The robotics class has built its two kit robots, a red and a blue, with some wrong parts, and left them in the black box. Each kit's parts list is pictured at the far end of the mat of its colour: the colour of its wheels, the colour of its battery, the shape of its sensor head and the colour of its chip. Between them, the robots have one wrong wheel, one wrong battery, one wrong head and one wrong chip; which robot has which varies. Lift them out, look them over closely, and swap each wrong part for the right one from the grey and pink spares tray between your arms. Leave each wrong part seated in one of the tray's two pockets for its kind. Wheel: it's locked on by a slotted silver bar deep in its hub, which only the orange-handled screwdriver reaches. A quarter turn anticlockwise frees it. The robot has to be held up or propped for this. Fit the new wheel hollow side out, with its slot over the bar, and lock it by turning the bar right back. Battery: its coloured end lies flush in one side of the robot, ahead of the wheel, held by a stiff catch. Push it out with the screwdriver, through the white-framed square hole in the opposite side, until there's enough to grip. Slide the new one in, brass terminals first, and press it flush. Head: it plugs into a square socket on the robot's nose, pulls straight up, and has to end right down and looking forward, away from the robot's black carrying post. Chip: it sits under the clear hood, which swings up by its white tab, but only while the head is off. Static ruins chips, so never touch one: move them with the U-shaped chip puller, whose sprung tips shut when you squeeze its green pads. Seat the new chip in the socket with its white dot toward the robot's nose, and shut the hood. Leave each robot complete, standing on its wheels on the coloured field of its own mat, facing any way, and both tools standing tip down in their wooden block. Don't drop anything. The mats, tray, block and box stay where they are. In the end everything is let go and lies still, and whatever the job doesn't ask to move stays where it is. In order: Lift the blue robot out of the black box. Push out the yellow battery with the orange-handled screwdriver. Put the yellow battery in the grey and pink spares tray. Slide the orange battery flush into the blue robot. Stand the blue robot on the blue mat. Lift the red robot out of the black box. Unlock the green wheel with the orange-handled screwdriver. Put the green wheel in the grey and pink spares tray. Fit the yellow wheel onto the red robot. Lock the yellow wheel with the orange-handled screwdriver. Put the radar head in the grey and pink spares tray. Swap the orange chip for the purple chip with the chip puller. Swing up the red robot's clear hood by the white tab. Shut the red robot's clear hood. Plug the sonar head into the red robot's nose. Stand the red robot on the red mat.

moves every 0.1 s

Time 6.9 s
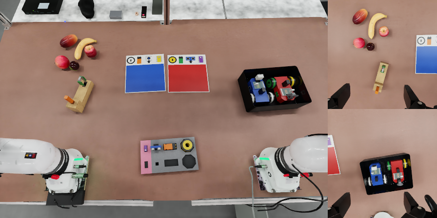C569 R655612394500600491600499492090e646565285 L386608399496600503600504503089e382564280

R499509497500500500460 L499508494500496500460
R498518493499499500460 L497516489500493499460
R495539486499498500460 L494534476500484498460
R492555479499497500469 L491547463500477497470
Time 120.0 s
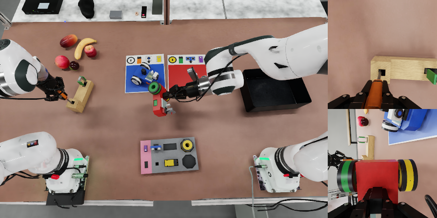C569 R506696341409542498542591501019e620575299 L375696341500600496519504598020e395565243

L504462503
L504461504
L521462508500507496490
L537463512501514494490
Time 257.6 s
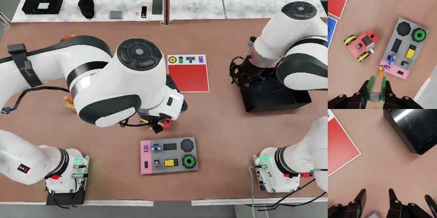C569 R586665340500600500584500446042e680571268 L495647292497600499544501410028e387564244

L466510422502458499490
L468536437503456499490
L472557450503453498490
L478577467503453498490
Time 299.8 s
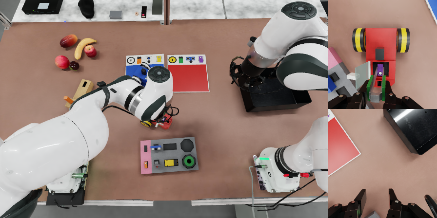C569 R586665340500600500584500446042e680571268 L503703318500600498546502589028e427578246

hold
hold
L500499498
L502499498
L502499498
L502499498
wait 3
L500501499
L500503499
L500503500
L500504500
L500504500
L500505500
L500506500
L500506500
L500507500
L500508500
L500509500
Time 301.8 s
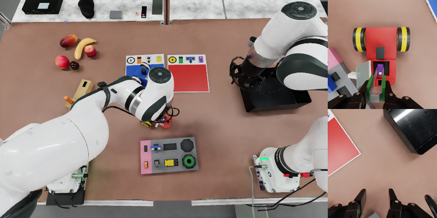C569 R586665340500600500584500446042e680571268 L503703317500600498547502588028e427578246

L500510501
L500509502
L500509502
L500508503
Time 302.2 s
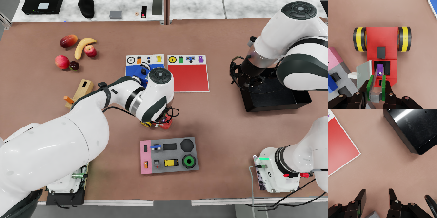C569 R586665340500600500584500446042e680571268 L503704317500600497547503588028e427578246

L500507503
L500507503
L501507503
L501505502
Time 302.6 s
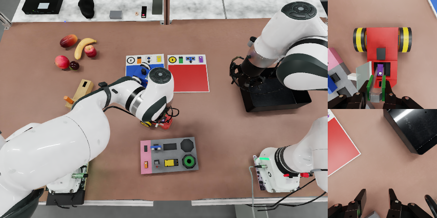C569 R586665340500600500584500446042e680571268 L503705317499600497547503588028e428579246

L502505502
L501505502
L501505502
L501504502
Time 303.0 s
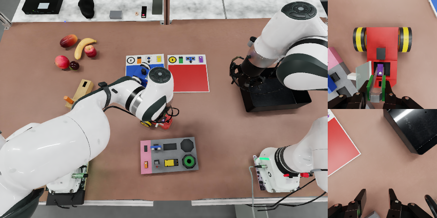C569 R586665340500600500584500446042e680571268 L503705317500600497546503589028e428579246

L501504501
L501504501
L501504501
L501504501
L501504501
L501504501
L501503502
L501502502
L501501502
L501501502
L501501502
L501501503
L502501503
L502501503
L502501503
L502501503
L501501503
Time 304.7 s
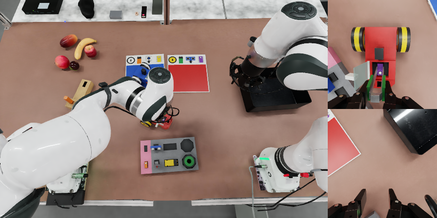C569 R586665340500600500584500446042e680571268 L503705318500600497546502589028e428579247

L502499502
L502498501
L502498501
L501498501
L501498500
L501498500
L501498500
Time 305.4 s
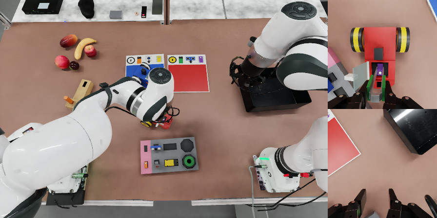C569 R586665340500600500584500446042e680571268 L503705318500600498546502589028e429579246

hold
hold
hold
hold
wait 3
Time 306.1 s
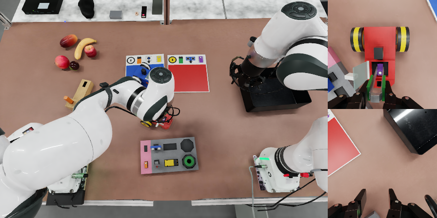C569 R586665340500600500584500446042e680571268 L504705318500600497546502589028e429579246

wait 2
L499501500
L499502500
L500503500
L500504500
L500504500
L500504500
L500504500
L500503500
L500503500
L500503500
L500503500
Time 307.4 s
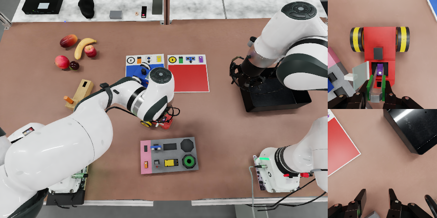C569 R586665340500600500584500446042e680571268 L504705318500600497546502589028e429580246

L500502500
L500502500
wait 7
L500502499
L500502498
L500502498
L500502498
L500502498500500500514
L500502498500500500508
L500502499500500500508
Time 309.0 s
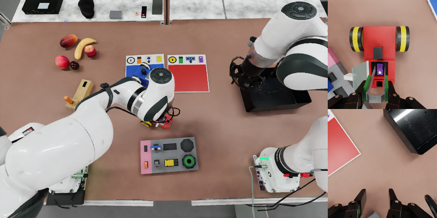C569 R586665340500600500584500446042e680571268 L504706318500600498546502589037e429580246

L500502499
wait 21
L499491499
L499483499
L500473500
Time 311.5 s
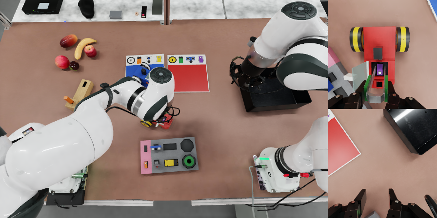C569 R586665340500600500584500446042e680571268 L504705319500600497546502589036e429580246

L501465499
L501460498
L502457497
R491500496501499499488 L499454497
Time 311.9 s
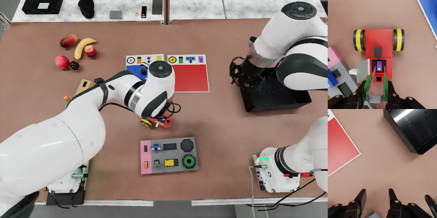C569 R586665340500600500584500446042e680571268 L504696319500600499546501589036e425577244

R482500492503499498488 L495452499
R462501483506499496489 L477454507499499499500
R445502476510499494500 L460456515498498499500
R426505470513500491500 L439468522497497499500e455478503
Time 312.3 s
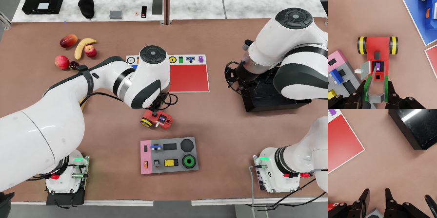C569 R578663334501600506586502449030e677569268 L498681324501600500545499590036e417573243

R414509468515500489500 L425482525496496499500e460483498
R407511469516500488500 L418496528497498499500
R403511472517500487500 L416503530498498500500
R400511474517500487500 L416506531499498500500
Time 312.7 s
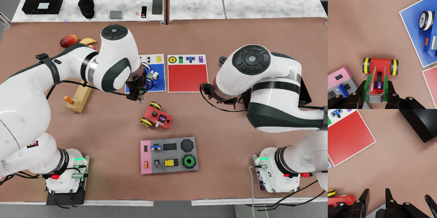C569 R555663320509597521587503450030e659564268 L475677334504600496540502592036e407569242

R399510475517500487500 L416506532500498501500
R401510476518500487500 L416505533501498501500
R401509475519500487500 L416504533501497501500
R400514474520500487500 L416503533501497501500
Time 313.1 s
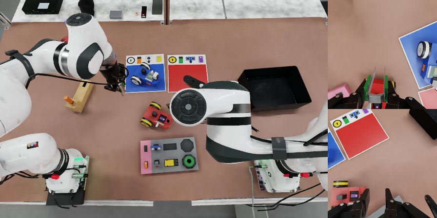C569 R530663310517592536588502452030e632564268 L452677345507600496536502593036e404568243

R400519472520500487500 L414504534501497502500
R404538474521500487500 L412504535501498502500
R409555476522500487500 L411505535501498503500
R424576482522500487500 L411506536500498503500
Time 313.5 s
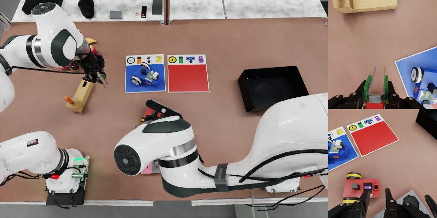C569 R507669300526581552589500454030e604574265 L427676356509600497532500595036e404567246

R437590487521500488500 L412508536500498503500
R451591492519500489500 L415515537499498502500
R461585496518500491500 L418522537498498501500
R472569503515500493500 L427536535497499500500
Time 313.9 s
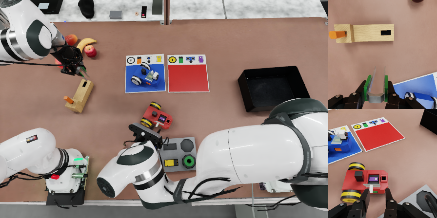C569 R496690296534571562589497455030e582591261 L404676365508600500527498596036e402565252

R479555508513499496500 L436547534496499500500
R488540513510499498500 L454553528496500499500
R494529516508499499500 L468555523496501499500
R495519512507499500500 L482551517497502499500
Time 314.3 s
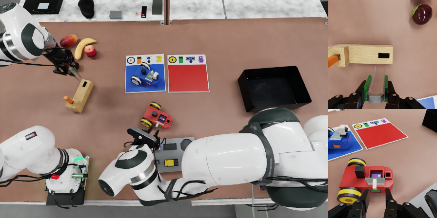C569 R494703299537565566589495454030e575602260 L386689372509600499523499597036e393563268

R494515508506499501500 L489547512497502499500
R493514504505499501500 L495539508498502500500
R493514503505498501500 L498533506
R493514502505498501500 L500523505
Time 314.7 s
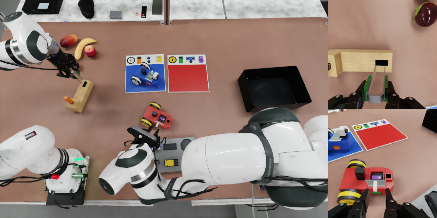C569 R494703300538564567589496454030e574602260 L384699374511599498524500597036e386563277

R493515502505498501500 L500516503
R494515501504499501500 L500511502
R495512500503499500500 L500509502
R495507501 L500508502
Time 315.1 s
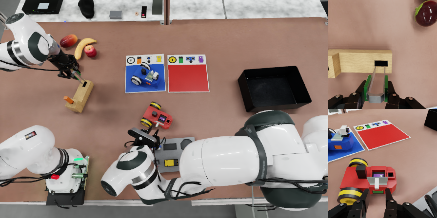C569 R493707300536562569589498455030e573604259 L384700374511599497524500597036e385564279

R496501501 L500508502
R498497501 L501508502
R500496501 L501507502
R502496500 L501504502
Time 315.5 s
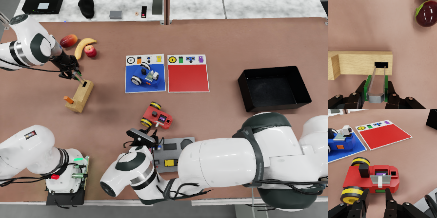C569 R491707301536562570589499455030e572606258 L384702375509600497525501597036e384564280

R503498500 L500502502
R504498499
R504498499
R504498499
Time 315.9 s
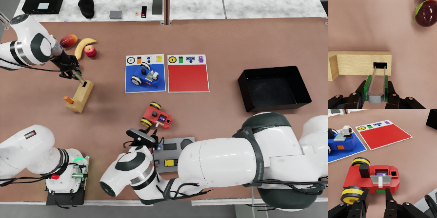C569 R491707301536562570589499455030e572606258 L384703375509600496525501597036e383564282

R504498499 L500498499
R504499499 L500499498
R503499499 L500499498
R503499499 L500499498
R502499499 L500499498
R502499499 L500499498
R502499499 L499499498
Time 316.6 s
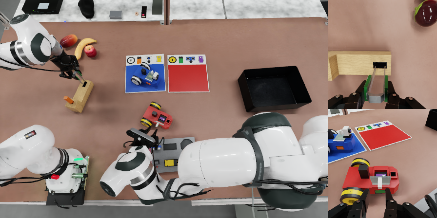C569 R492707301536562570589499455030e572606258 L384703375509600497525501597036e383564282

R502499499 L499499498
R502500499 L499499498
R502500499 L499499498
R502501500 L499499498
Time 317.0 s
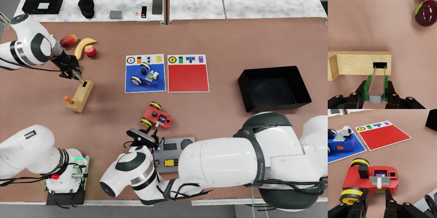C569 R492706300536562570589498455030e572605258 L384703375509600497525501597036e383564282

L499499498
L499499498
L499499498
L499499498
L500499498
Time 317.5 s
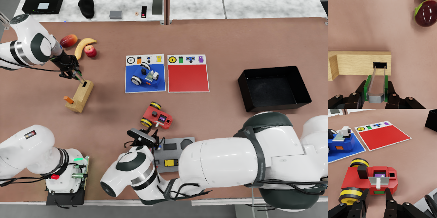C569 R493706300536561570589498455030e573605258 L384702375509600497525501597036e383564281

hold
hold
hold
hold
